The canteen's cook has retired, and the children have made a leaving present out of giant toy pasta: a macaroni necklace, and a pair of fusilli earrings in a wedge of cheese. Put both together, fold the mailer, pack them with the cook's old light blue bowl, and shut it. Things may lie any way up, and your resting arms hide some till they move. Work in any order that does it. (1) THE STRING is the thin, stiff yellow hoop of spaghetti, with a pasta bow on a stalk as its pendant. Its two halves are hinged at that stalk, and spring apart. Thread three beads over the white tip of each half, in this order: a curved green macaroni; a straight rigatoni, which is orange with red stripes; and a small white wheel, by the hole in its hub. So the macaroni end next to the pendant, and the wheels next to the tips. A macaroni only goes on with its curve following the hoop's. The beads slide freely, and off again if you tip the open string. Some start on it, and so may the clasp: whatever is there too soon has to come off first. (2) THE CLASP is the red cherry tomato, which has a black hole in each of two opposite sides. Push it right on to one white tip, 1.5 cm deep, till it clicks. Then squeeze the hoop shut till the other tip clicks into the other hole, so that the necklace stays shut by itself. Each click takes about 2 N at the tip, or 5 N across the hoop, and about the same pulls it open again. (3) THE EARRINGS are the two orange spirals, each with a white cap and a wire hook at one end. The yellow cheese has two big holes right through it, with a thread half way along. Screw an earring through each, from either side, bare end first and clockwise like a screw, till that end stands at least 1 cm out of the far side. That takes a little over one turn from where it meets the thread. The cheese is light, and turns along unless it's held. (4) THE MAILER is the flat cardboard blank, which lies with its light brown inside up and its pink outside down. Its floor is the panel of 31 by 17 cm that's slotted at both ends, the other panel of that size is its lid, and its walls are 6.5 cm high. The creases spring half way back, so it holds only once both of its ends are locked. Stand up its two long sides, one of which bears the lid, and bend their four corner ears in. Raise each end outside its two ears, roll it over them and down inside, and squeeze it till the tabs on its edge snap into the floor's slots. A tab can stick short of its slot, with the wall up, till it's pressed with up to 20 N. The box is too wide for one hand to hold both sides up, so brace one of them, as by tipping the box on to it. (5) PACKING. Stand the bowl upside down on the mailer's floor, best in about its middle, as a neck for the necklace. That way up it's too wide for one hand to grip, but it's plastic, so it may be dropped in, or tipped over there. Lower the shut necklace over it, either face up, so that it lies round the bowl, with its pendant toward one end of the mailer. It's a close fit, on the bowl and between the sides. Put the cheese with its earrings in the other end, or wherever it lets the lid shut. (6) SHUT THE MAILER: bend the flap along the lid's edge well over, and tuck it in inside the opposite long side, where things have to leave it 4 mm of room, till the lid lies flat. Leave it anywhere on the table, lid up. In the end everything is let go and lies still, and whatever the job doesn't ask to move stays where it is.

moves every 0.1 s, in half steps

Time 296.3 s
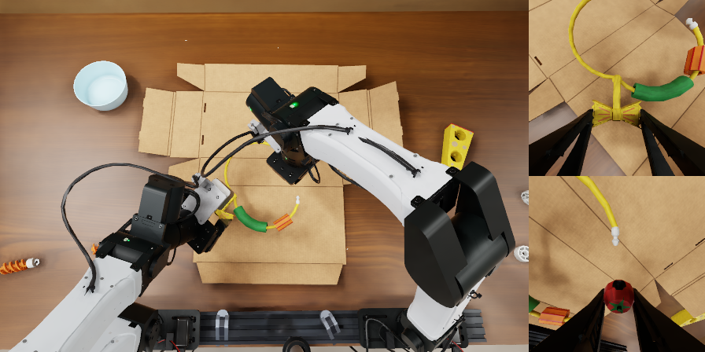C572 R517678312512599507570486570034 L479685289545580540573493432061

R490520511492500492490 L505494503
R495520505494500493490 L503496503
R495516505497500495490 L503496503
R495518505
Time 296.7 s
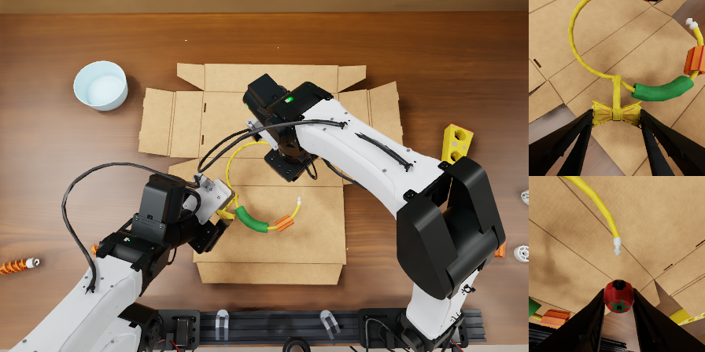C572 R517678313513599506570486570034 L479685289545580540572493431061

R495520505497498495490
R497516505
R499508502
hold
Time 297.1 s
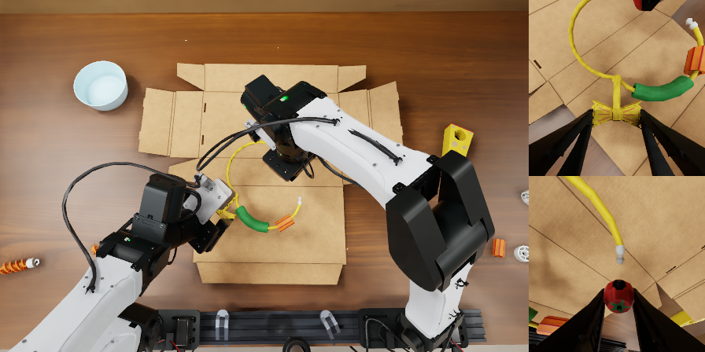C572 R516681313514599504569487571034 L480684290546580540572493431061

hold
hold
hold
hold
